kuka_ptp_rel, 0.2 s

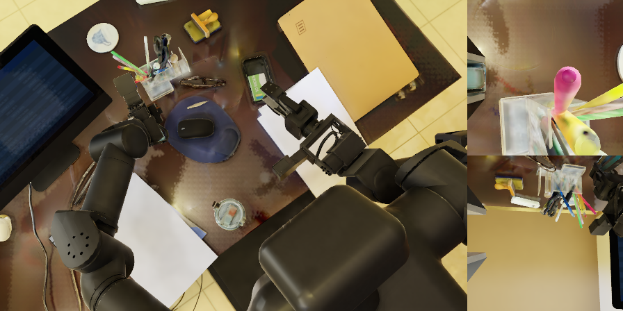R joints 19 -51 45 -151 86 56 23, 350 -165 285, 97 14 -20, 19 4 98, 41. L joints -65 23 -88 -63 104 32 38, 576 90 31, 46 -9 -88, -18 -98 1, 33. Camera 168 66 1073, 14 -10 -98, -59 -81 0

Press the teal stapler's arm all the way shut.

R: PTP_REL {A1 0.91, A2 2.41, A3 -0.15, A4 0.22, A5 3.72, A6 0.42, A7 2.14}
R: GRIP(34.2)
L: PTP_REL {A1 0.15, A2 -0.41, A3 -0.17, A4 0.82, A5 -0.31, A6 -0.21, A7 -0.52}
L: GRIP(0.0)
